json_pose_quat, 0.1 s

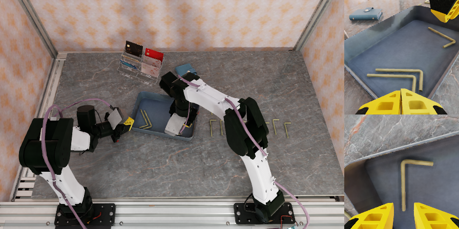R 332 -36 56, -1 -1 -100, 45 89 -2, 21. L 335 169 55, 47 -81 -36, -87 -49 -6, 0. Camera -149 9 952, 50 0 -87, -1 -100 0
{"right": {"position": [0.332, -0.036, 0.056], "rotation": [0.005, -0.234, -0.972, 0.008], "gripper": 0.021}, "left": {"position": [0.335, 0.169, 0.055], "rotation": [0.266, 0.701, -0.432, 0.501], "gripper": 0.000}}

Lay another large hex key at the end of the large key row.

{"right": {"position": [0.333, -0.030, 0.038], "rotation": [-0.011, -0.221, -0.975, 0.000], "gripper": 0.022}, "left": {"position": [0.327, 0.173, 0.037], "rotation": [0.271, 0.730, -0.416, 0.469]}}
